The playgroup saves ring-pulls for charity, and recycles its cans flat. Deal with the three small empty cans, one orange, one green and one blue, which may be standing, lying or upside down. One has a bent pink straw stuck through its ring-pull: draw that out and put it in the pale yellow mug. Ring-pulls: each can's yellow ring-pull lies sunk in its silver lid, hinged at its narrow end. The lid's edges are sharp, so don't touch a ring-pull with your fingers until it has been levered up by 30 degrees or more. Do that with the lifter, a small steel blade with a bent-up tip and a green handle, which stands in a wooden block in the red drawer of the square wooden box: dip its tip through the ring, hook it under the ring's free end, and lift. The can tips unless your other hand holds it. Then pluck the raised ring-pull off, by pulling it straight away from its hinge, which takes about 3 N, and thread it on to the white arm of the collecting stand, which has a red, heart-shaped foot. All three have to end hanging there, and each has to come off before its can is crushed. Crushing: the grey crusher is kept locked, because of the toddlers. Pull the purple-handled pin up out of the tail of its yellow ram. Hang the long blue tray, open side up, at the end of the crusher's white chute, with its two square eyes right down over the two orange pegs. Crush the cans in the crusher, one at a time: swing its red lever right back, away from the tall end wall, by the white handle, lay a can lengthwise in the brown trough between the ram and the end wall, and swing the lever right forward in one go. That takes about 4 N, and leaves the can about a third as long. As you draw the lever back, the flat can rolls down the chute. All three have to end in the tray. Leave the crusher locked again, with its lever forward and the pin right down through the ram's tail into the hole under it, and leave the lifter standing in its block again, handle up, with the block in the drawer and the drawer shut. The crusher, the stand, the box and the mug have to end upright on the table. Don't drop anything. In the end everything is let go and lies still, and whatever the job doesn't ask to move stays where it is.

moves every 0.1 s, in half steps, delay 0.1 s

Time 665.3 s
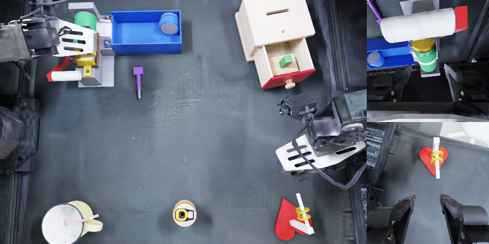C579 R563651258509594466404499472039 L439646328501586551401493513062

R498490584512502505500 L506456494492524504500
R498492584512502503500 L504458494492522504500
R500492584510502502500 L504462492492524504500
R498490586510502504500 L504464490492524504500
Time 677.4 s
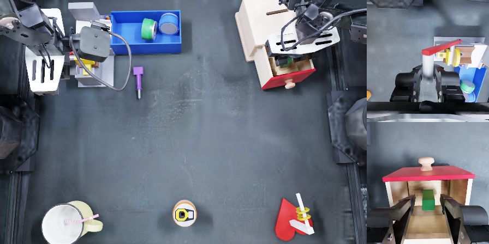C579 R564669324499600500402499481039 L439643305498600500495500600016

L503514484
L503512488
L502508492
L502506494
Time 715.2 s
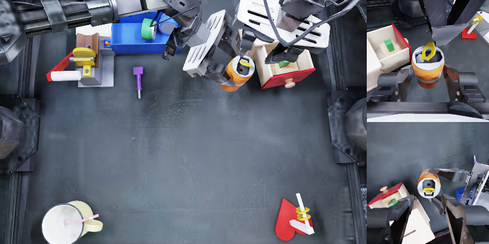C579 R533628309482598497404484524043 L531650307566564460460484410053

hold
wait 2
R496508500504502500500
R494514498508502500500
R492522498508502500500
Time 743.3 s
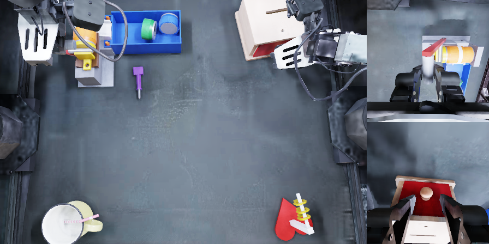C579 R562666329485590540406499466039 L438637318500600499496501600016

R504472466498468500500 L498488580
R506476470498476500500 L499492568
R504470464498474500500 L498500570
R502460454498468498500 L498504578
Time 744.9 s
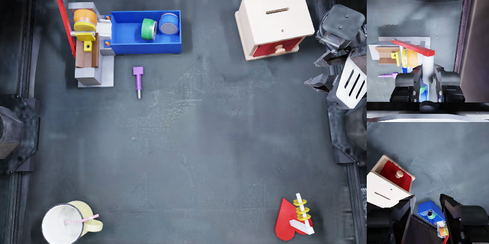C579 R563632302463591519453500412039 L437644357499600500496500600016

R494452456500470500500 L497512518
R496458460498470500500 L497512518
R496462464498472500500 L497512518
R496464466498474500500 L497512518
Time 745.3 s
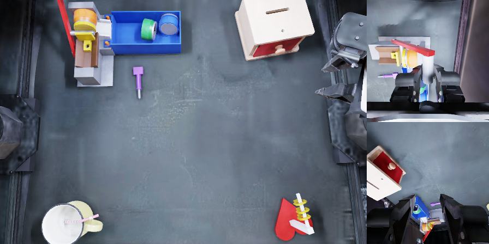C579 R563625296460591514468500405039 L437644357499600500496500600015

R493474472498480500500 L497512518
R493478476498480500500 L497512518
R495482480498480500500 L497512518
R493484480498480500500 L499512518
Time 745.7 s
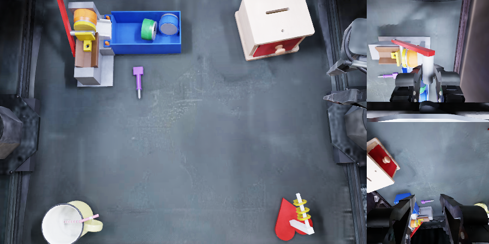C579 R563620292458591508482500402039 L437645357499600500496500600015

R493486482498482500500 L499512518
R495486484498484500500 L499512518
R495486484498476500500 L497512518
R495486486498470500500 L499512518
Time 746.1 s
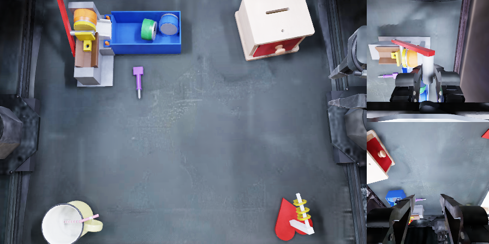C579 R563617289457590503493500400039 L437645357499600500497500600015

R495490490498480500500 L499512518
R494496494496494500500 L499512516
R492500494 L499512518
R492502496 L499512518
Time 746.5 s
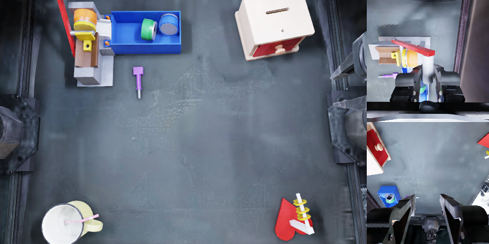C579 R563616288457590499503500400039 L437645357499600500497500600015

R492500496 L499512518
R492500496 L499512518
R494500498 L499512518
R496500498 L499512518
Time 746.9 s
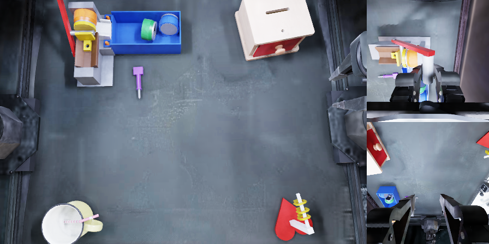C579 R563616288457590498503500400039 L437645357499600500497500600015

L499512516
L499512516
L499512518
L497512518
L500500500
L501486484
L502472456
L504456428
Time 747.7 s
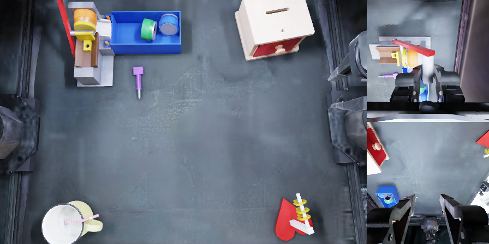C579 R562616288457590498503499400039 L437643355499600501496499600015

L504454412
L507462410
L504474430
L505482432
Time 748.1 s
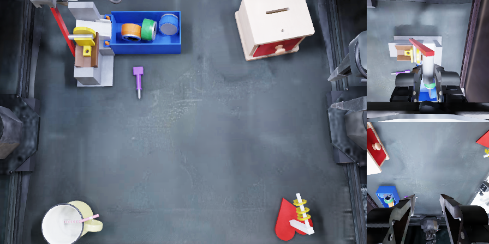C579 R562616288457590498503499400039 L437637343499600501496499600015

L505488434
L505492436
L507494450
L504498458
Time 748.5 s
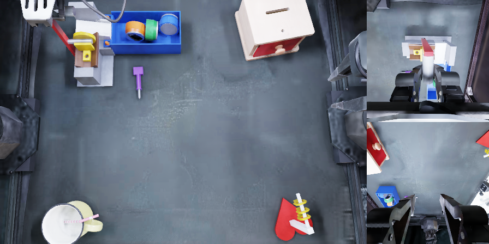C579 R562616288457590498503499400039 L437635333499600501496499600015

L506500464
L504500468
L503502472
L503500474
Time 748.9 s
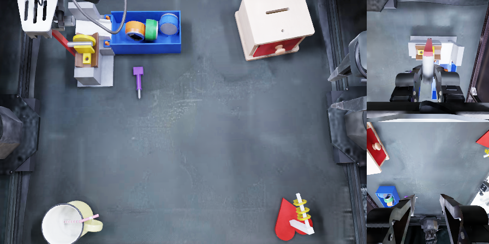C579 R562616288457590498503499400039 L437635328499600501495499600015

L503500476
L505502478
L505500478
L505500484
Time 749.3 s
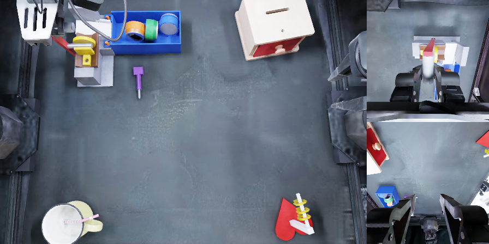C579 R562616288457590498503499400039 L438636325498600501495499600015

L505500488
L504498494
L504498494
L504498494
L504498494
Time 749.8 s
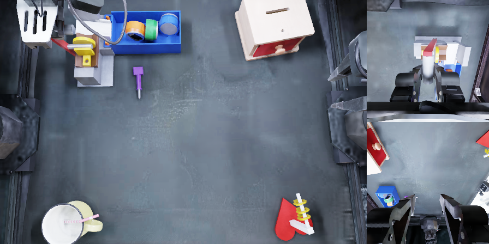C579 R562616288457590498503499400039 L438636324498600500495499600015

L504498496
L502498496
hold
hold
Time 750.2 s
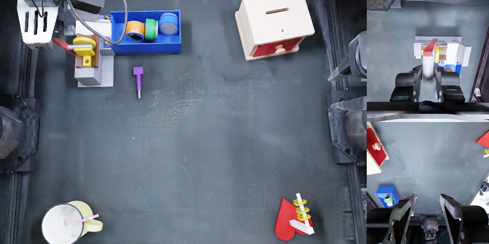C579 R562616288457590498503499400039 L438636324498600500494500600015

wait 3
L501496520
L500496540
L498498570
L498500588
L498502574
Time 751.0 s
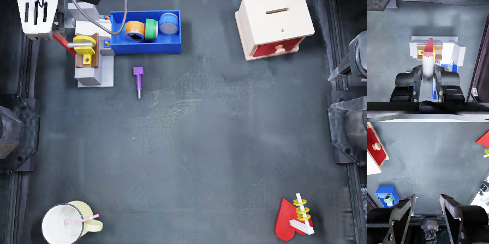C579 R562616288457590498503499400039 L438635330498600500495500600015

L496512572
L496518582
L498518572
L499524568
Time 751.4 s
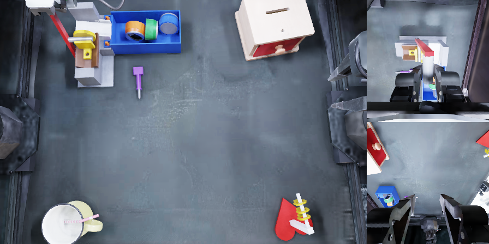C579 R562616288457590498503499400039 L437637343499600500495500600015

L497526562
L497528560
L498522548
L498522540
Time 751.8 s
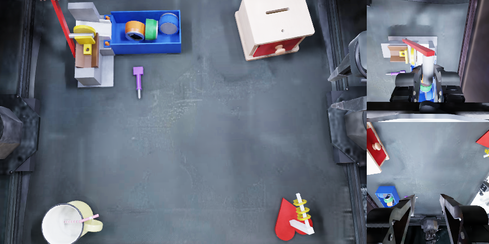C579 R562616288457590498503499400039 L437641351499600500495500600015

L498520534
L498518530
L499516526
L497516524
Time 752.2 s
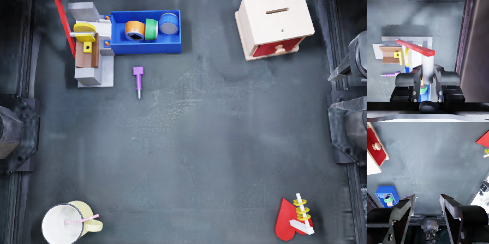C579 R562616288457590498503499400039 L437643355499600500495500600015

L499514522
L499514522
L499514520
L497510516
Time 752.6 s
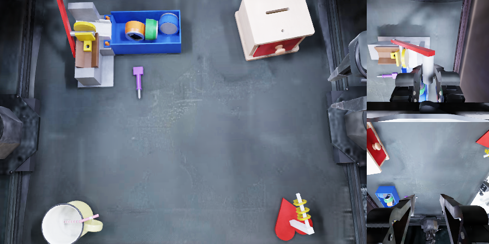C579 R562616288457590498503499400039 L436645357499600500495500600015

L497506512
L499506512
L497506512
L497504512
L499504512
L499506512
L497506512
L497506512500500500530
L497506512500500500529
L497504512500500500522
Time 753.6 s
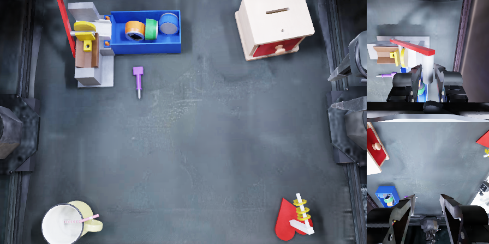C579 R562616288457590498503499400039 L437646357499600500494500600030

L494502508500500502505
L492500506
L492500504
L492500504
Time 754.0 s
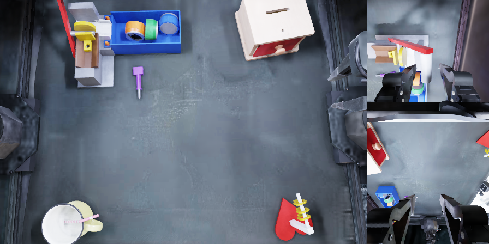C579 R562616288457590498503499400039 L437646358499600500495500600043

L494482504
L496464504
L498446500500504500500
L500436498500508498500
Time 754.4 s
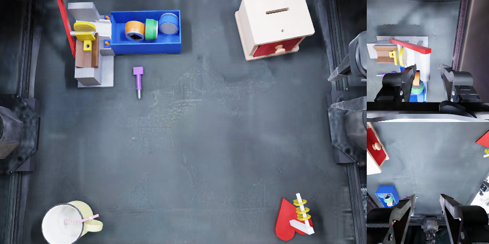C579 R562616288457590498503499400039 L437642359498600499496501600043

L502442494496520494500
L506450490494530492500
L513464483495536490500
L521474477495538488500
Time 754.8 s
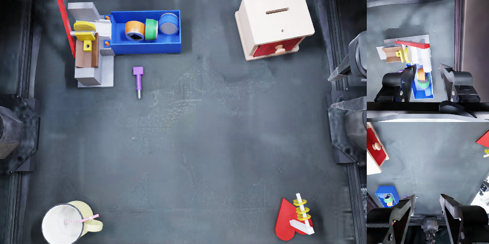C579 R562616288457590498503499400039 L438635358501600495513504599043

L530486467495542488500
L536492462493542488500
L542502454493544488505
L547512446493544490505
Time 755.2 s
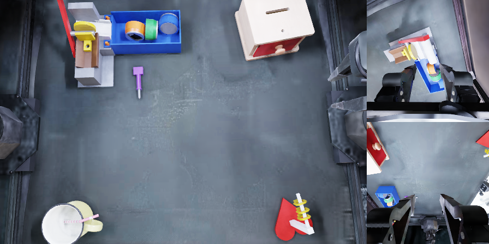C579 R562616288457590498503499400039 L442634354505599491535507594044

L549524442493544490500
L551532440491544490500
L551540440491546490500
L549548440490544492500
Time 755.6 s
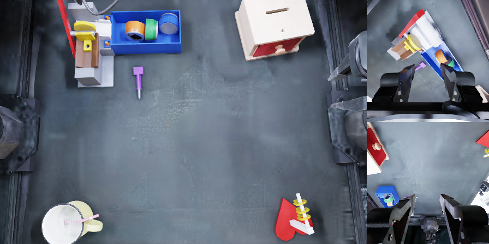C579 R562616288457590498503499400039 L450638347508599485560507580047

L532538458492528496500
L532544456490528496500
L536552452490534494500
L528546459490526496500
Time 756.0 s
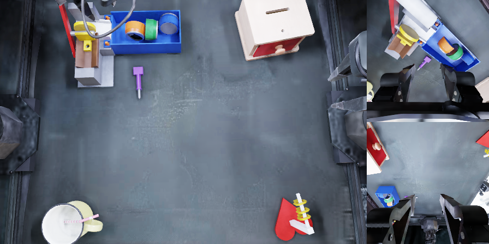C579 R562616288457590498503499400039 L457646340509597479577506564047

L530548455490530496500
L530560453490534496500
L524550461492526498500
L524554459490528496500
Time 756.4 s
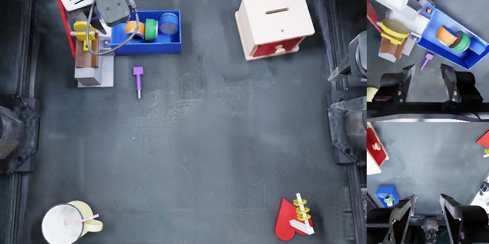C579 R562616288457590498503499400039 L462654335508596475587505549047

L524564459490534496500
L518552467492526498500
L514550469492524498500
L511548471492526496500
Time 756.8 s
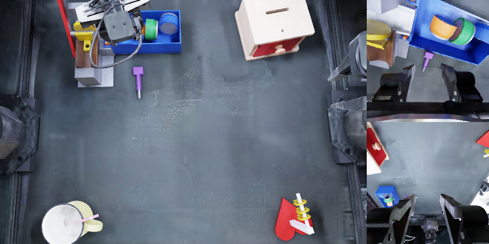C579 R562616288457590498503499400039 L466662331507595470594503533047

L507550472490524498500
L505540474492518498500
L503534476494516500500
L503530480494514500500
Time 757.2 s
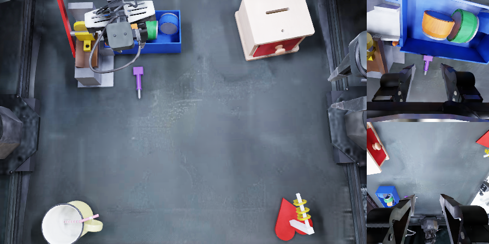C579 R562616288457590498503499400039 L467668330506594467598502522047

L501526478494512500500
L499524482494510500500
L499522480494510500500
L499522482494510500500
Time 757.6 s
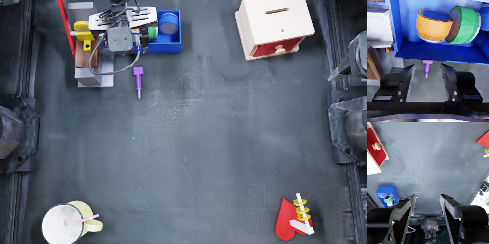C579 R562616288457590498503499400039 L468673329505594466599500514047

L497522480494510500500
L497516482496508502500
L497512482
L499506484
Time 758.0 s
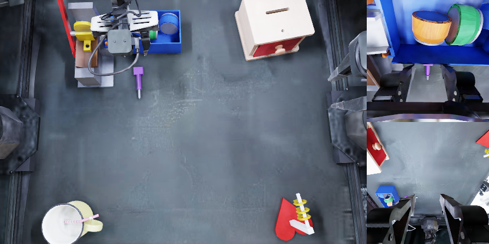C579 R562616288457590498503499400039 L468675329504593465599500511047

L497504484
L497504484
L497504484
L499502488
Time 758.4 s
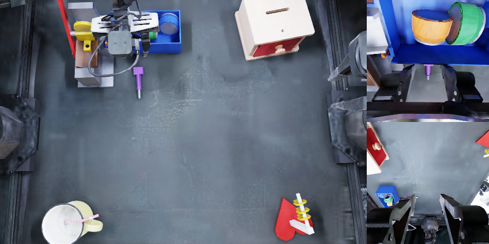C579 R562616288457590498503499400039 L468675328503593464600501510047

L498500494
L498498496
hold
hold
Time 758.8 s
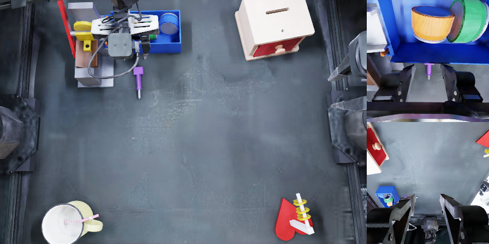C579 R562616288457590498503499400039 L468676327503593463600501510047

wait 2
L504510492
L505524488
L505536484
L503540484
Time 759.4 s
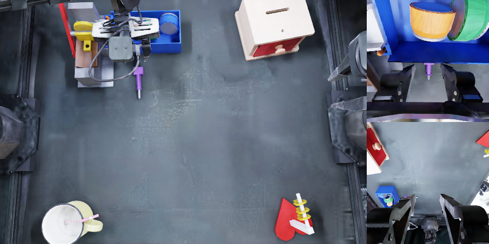C579 R562616288457590498503499400039 L468677326503593464600500509047

L501538486
L498528492
L500524494
L498524494
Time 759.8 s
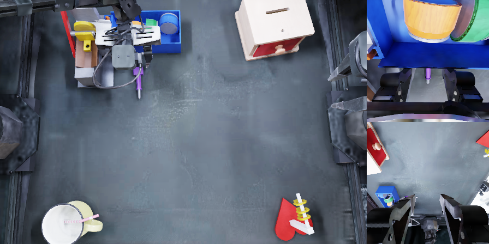C579 R562616288457590498503499400039 L469682324503593464600500510047

L498526492
L496526492
L496526494
L496522498
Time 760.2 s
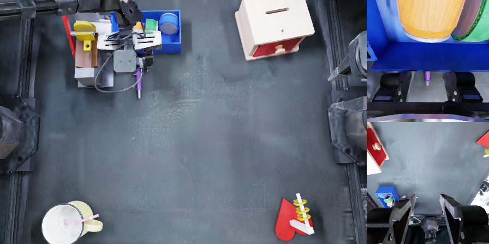C579 R562616288457590498503499400039 L469685322503593464600500509047

L496516500
L496512500
L496510502
L496510502
